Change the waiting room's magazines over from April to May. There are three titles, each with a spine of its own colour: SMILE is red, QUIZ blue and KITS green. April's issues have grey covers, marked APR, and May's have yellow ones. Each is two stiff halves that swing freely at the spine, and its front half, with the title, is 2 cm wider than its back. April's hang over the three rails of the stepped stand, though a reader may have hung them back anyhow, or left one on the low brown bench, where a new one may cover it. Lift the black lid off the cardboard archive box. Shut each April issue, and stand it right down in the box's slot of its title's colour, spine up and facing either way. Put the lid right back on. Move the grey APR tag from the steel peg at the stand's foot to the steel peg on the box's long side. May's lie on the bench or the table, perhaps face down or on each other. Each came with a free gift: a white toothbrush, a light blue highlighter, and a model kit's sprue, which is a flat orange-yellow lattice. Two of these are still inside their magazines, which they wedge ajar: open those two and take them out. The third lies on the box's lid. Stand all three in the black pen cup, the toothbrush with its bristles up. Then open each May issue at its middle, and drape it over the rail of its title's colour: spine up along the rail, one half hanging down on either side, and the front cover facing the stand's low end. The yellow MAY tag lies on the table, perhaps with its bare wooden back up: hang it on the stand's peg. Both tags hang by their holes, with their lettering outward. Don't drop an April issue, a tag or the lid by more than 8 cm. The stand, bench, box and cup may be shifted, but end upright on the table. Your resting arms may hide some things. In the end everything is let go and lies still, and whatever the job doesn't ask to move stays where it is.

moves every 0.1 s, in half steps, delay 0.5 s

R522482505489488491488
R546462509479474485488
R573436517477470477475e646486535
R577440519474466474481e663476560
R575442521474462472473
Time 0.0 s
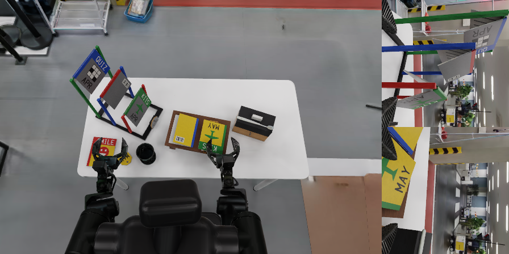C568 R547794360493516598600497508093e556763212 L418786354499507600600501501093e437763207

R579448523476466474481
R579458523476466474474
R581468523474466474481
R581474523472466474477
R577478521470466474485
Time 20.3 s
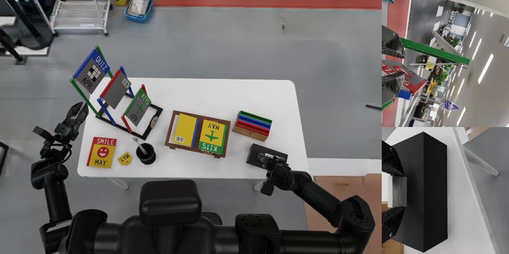C568 R609811335516587547405501532050e627698246 L390759379539491592587469461024e398758239

R502502496
hold
hold
hold
hold
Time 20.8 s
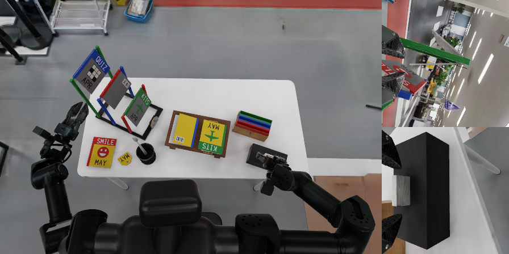C568 R609811336516586548405499532072e627698246 L390759379539491592587469461024e399758240

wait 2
L507498516
L514496531
L522496539
L522498539
L515500523
L513500519
L513502523
L515498523498502500500
L515500517
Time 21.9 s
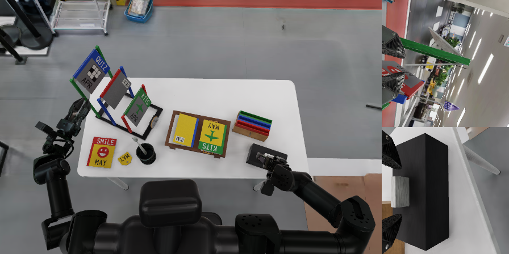C568 R610811336516586548405499532072e627697246 L392758384538491592587469461024e399758244

L513498513
L513500511
L513500511
L515500511
L515502509
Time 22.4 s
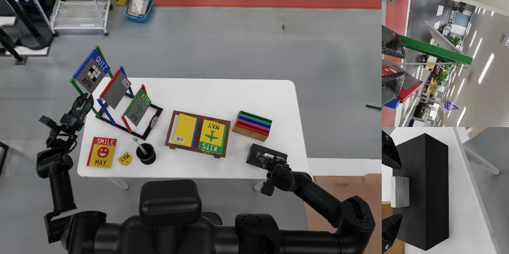C568 R610811336516586548405499532072e627697246 L395757390539492592586469460024e399758249

L512502505500500500477
L506502502500500500477
L504502502500500500485
L506500500
L506500500
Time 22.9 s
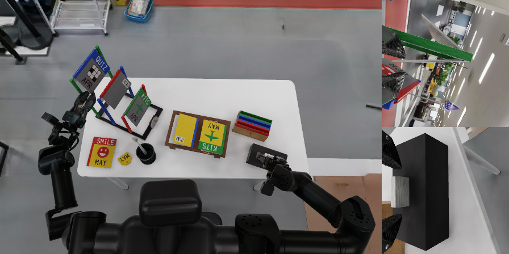C568 R610811336516586548405499532072e627697246 L397756392539492592587469461024e400758251

L506502500
L506502500
L506502500
L506500500
L504500500
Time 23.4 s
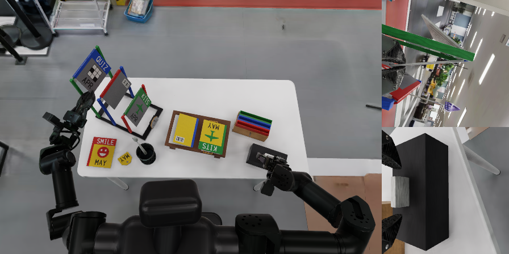C568 R610811336516586548405499532072e627697246 L398756393538492592587469461004e400758251

hold
hold
R497470492 L502482500
R493440482498500498500 L502462500
R474412494494506504500 L500434498
R453400509491512509500 L494418498
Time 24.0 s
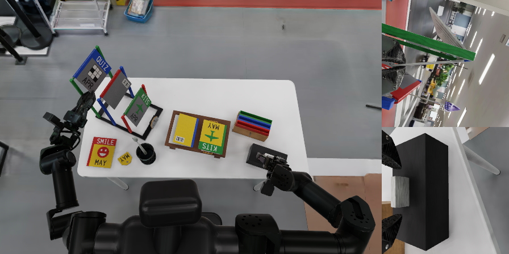C568 R610811336516586548405499532072e627697246 L398756393538492592587469461004e400758251

R436392534491516515488 L490404497
R425396543487522521488 L490398499
R419398553486524525483 L492392500
R419402553486526525488 L496394498504500502497
R417406553484528525485 L541448483503512508497
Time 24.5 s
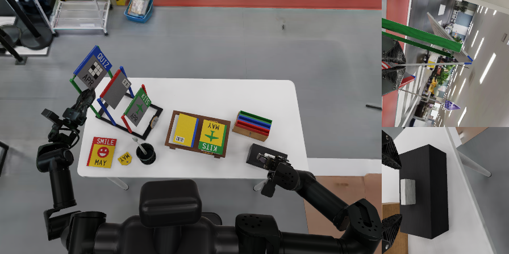C568 R606800331516590541407500537072e628692243 L400749393539493592586468460004e398757251

R413408553482528527489 L582502469505522512497
R411410551482528527485 L605544462501526512497
R409412550482530527489 L613552463499528512497
R407416548482530529487e461536586 L613548463499528512497
R407416548480530529491e455526585 L611548463501528512497
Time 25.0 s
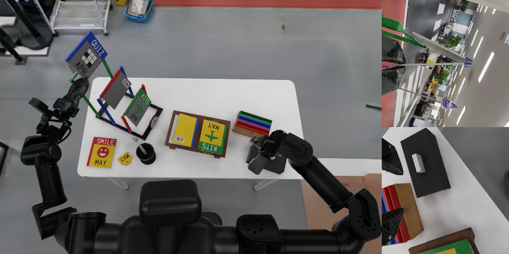C568 R587777338504598522420491559053e626696252 L402727392541493591586469459003e393753253

R403420546478532531494 L611548463501528514497
R401420546478534531500 L613550463501528514497
R399426546478534531500 L613546463501528512497
R399430546478534531500e448478567 L613546463501528512497
R409446540480528529500e457472553 L613542463501530512497
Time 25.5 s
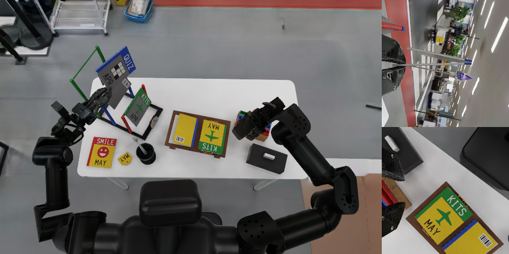C568 R564756348484599503443488581034e619705273 L428736384562497578576480439003e393754249

R428460536483524521500 L613540463501530510497
R461480520489514511500 L610542465501528512497
R486490507 L613544463501528512497
R500494504e508476497 L613542463503528510497
R498494502e510472497 L610542465501528510497
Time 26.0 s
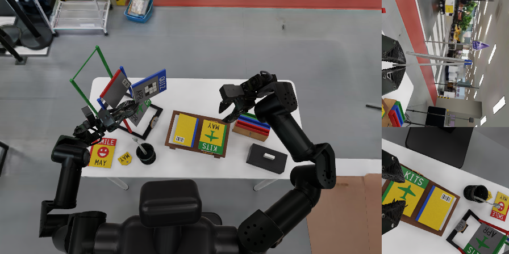C568 R539739358455589491473497596030e606705291 L456749374580505560560489421003e395755250

R506496502 L610542465501528512497
L610540465501528512497
L598536468501524510497
R500496502 L582530475501520508497
Re504482498 L545514487502512504497
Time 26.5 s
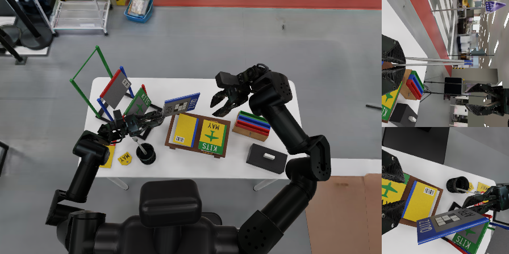C568 R531736361448584489482501598030e602702295 L485761365591514538539496408003e400756258

Re504484496 L514500497
R504498502 L498498504
hold
hold
hold
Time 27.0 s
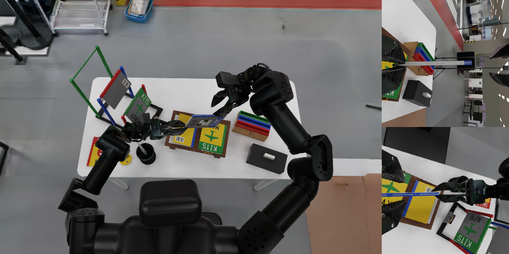C568 R532736361448585489481501598030e603700295 L508770357595523519519500402003e408757267

hold
R492518498
R482536495
R479544491500500498500
R479542491
R479534491
R481532491
R482528493
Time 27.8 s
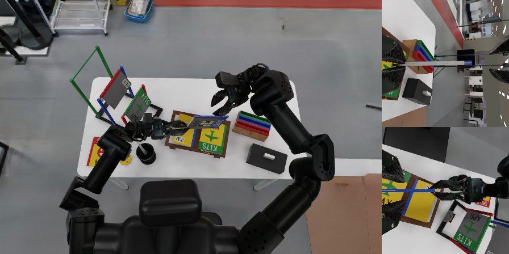C568 R531737362448585490482500598030e603699295 L509770357596523518518500402003e408757268

R482528493
R488518495
R494508496
R498502498500500500470
R498502498500500502470
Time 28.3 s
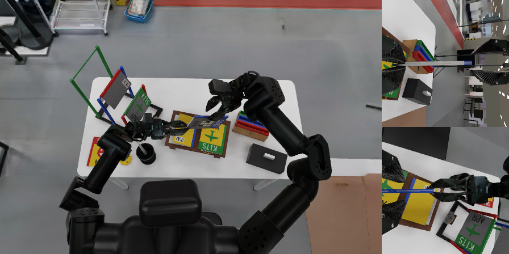C568 R526745361449585491483500598030e603702295 L509770357596523518518500402003e408757268

R498502498500498502479
R498500498500500500493e502492498
R498500498500500500493e502492500
R500500498500500500493
hold
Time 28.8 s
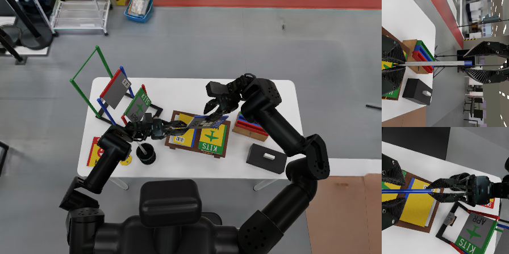C568 R525748360449585491483500598014e602703295 L509771357596523518519500402003e408757268

hold
hold
hold
L500500500498500500527
L500500500498500500527
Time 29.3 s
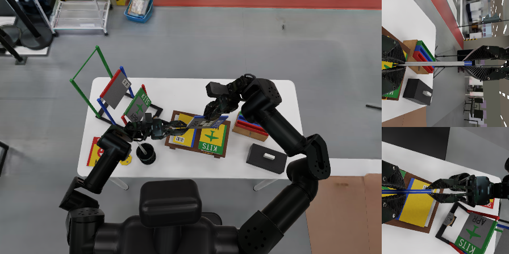C568 R525748360448585491483500598007e602703295 L509771357596523518519500402003e408757268

L500500500500500500522
L500500500500500500509
hold
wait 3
L478496497
L456490491
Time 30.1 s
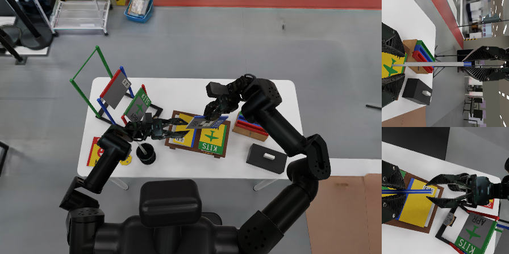C568 R525748360448585491483500598007e603703295 L509770357596523518518500402029e408757268

L442490492
L442490492
L464496496
L486502499
hold
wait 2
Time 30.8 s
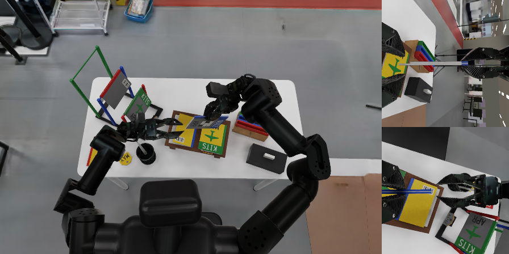C568 R525748360448585491482500598007e603703295 L501768355596523517518500402030e404756265

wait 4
R531506512500506496493 L467492486504492500500
R563512522500514494493 L434484474506482502500
R594518534499522492493 L400488468508474504500
R608522539499526490493 L384490467510470505500
R616524539499526490493 L373500476510468507500
R616524539499526490493 L371504486508468506500
R618524539499528490493 L368510502508468504495
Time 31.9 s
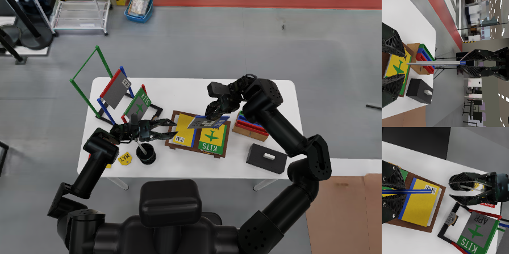C568 R528749361449586492485500599007e604702294 L494766353595523522522502403030e399754259

R616524539499528490493 L367514512510466505495
R616524539499526490493 L366520522510464507495
R614522539499526490493 L368522524510466507500
R596528534499522492493 L370524532510466505500
R574534527499518492493 L371526538508466504500
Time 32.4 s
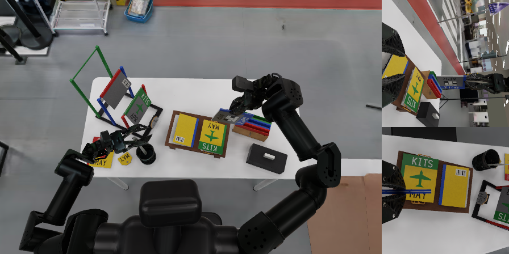C568 R556755371456590502507501600007e608701289 L464763349584522549547512413029e386748234

R539546514500510496493 L377530548508468504500
R514554505 L378530557510468505500
R502536498 L386532565510470503500
R500512498 L395534572510472503500
L418536569508476502500
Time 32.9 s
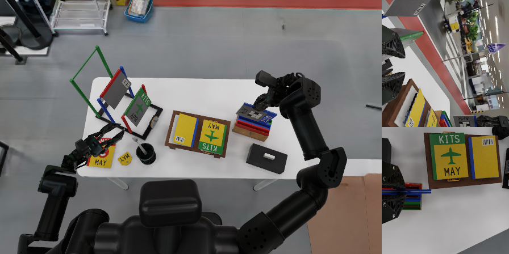C568 R583761380465593510529500596007e609701288 L431767355565520573570523432024e388747222

L436536564506482500500
L468522538502490500500
L495510514
L508506502
L508506500
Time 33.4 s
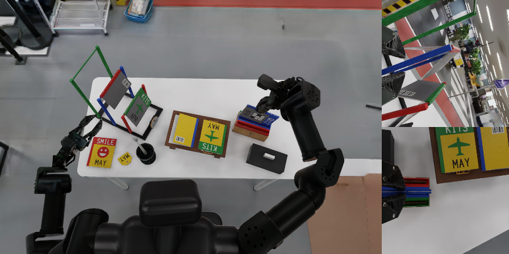C568 R587769381467594511532500595007e608704289 L401774370542514589584531455024e392752228

L506508500
L506508500
L506508500
L506506500
L506506500
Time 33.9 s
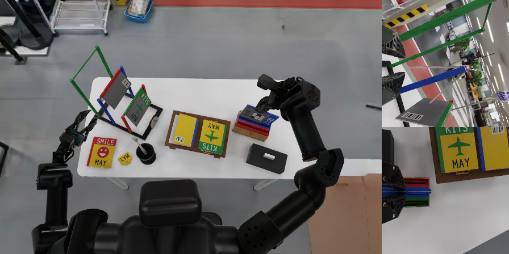C568 R587769381467594511532500595007e608704289 L395777377536513592587532462024e393754235

L506506500
L506506500
L504506500
L504506500
L504504500
L504504500
L504504500
L504506500
L504506500
L504504500
L504502500
L504502500
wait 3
R500506500498500498493
R500512500
R502516500
R506518500498500496493
R504516498
R504512496
R512512495
R516514493
R519512491
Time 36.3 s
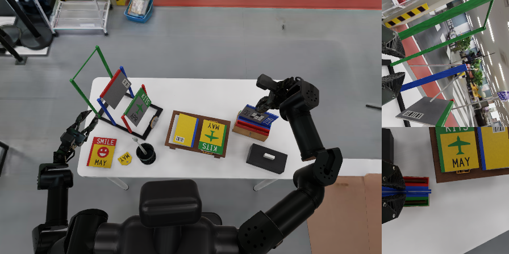C568 R587771382467594511532500595007e607704290 L395777377536513592586532461024e394754235

R512508493
R504510498498502496493
R498514500498500494493
R496518500497500492493
R496516500497500492493
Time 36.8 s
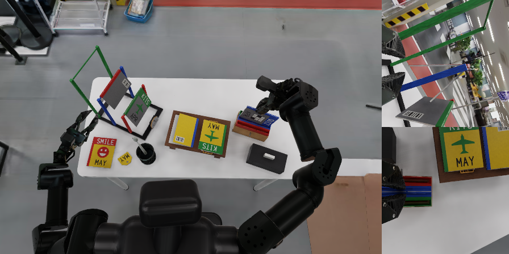C568 R588773381468594510531500595007e607705290 L395777377536513592586532461024e394754235

R500510500
R500510500498500496493
R498512500498502494493
R496514502498502494493
R496514500498500494493
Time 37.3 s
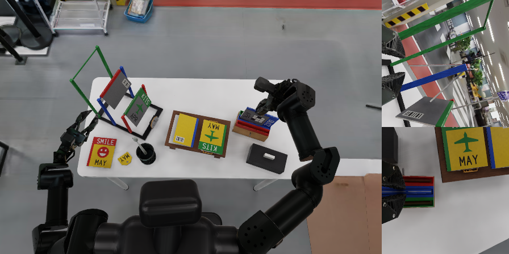C568 R588776381472595509532500595007e606705290 L395777377536513592586532461024e394754235

R498510500
R498510500498500496493
R498514502
R498516502498500496493
R500516500
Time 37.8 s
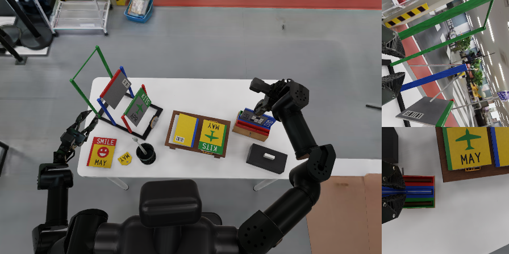C568 R587778382476597508532500595007e605706292 L395777377536513592586532461024e394754235

R498512498
R500508498
R502504498
R502504498
R502504498
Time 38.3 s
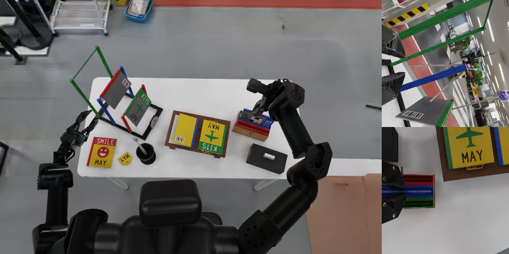C568 R586781382478597507532500595007e603707293 L395777377536513592586532461024e394754235

R502504498
R500504498
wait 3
R500520498
R502536498
R502546496
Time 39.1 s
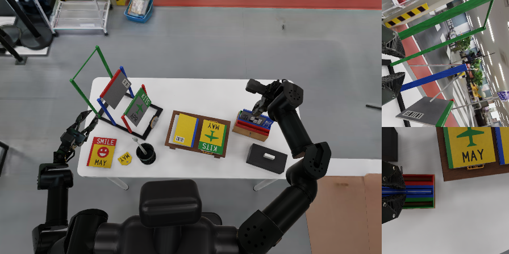C568 R586782382479597507532500595007e603707294 L395778377536513592586532461024e394754235

R502546496500498500493
R500546496
R500544496
R500534496
R500524496
R500512500
R500504500
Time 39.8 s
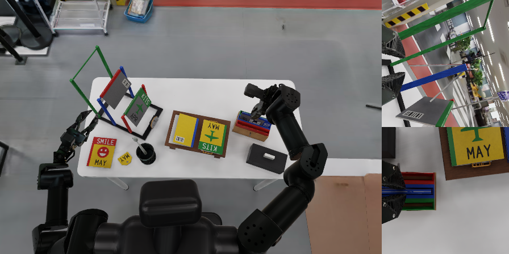C568 R586791382479597507531500595007e602711294 L395778377536513592586532461024e394754235

R502500500500500498514
R502500500500500498511
R500500500500500500509
hold
hold
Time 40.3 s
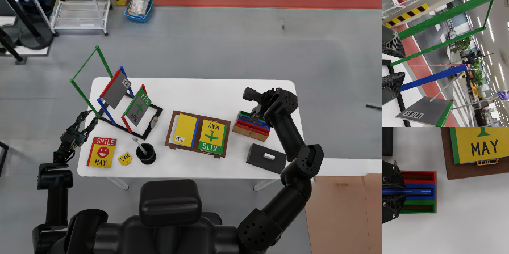C568 R586797382479598507531500595007e600713294 L395778377536513592586532461024e394754235

hold
hold
hold
hold
hold
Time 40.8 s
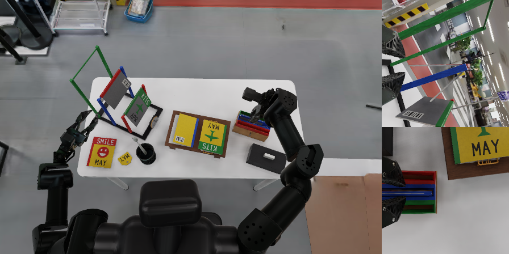C568 R586798381479598507531500595017e600713294 L395778377536513592586532461024e394755236

hold
L507504516
L514506531500502498500
L518506539
L518504539
L512500525
L509500521
L506504524498500498500
L508502525
L509500521
L507500516
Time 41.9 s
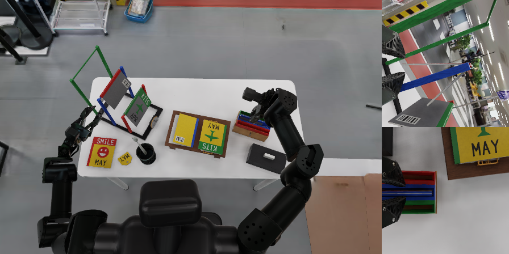C568 R586798381479598507531500595017e600713294 L399779384537513592586531460024e395756242

L507500514
L505500514
L505500514
L503498514
L501498508500500500476
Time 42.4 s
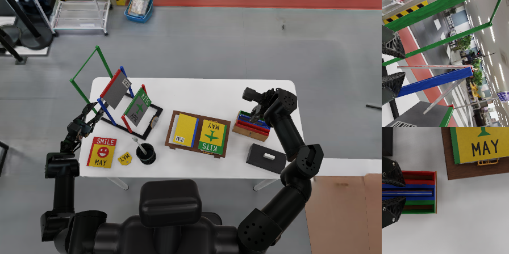C568 R586798381479598507531500595017e600713294 L400779389537513592587530461024e396756247

L502498504500500500476
L502502500500500500485
hold
hold
hold
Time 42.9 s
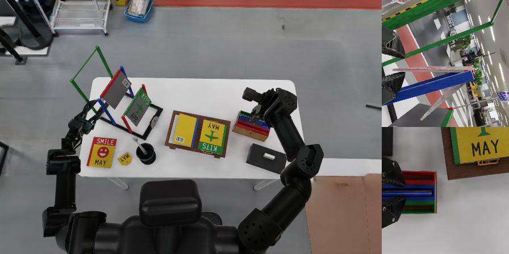C568 R586798381479598507531500595017e600713294 L400779392537513592587530460020e397756250

hold
hold
hold
hold
hold
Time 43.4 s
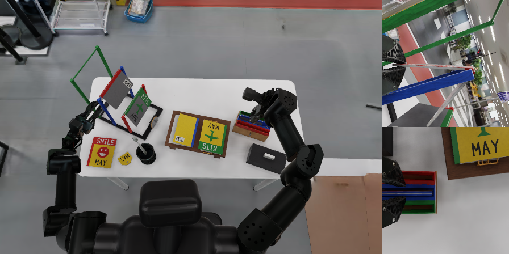C568 R586798381479598507531500595017e600713294 L401780392537513592587530460004e397756250

hold
L498480502
L498460502
L496430500
L494412500
L494400500
L494398500
L498396498
L504394496502502502497
L547414479496516504497
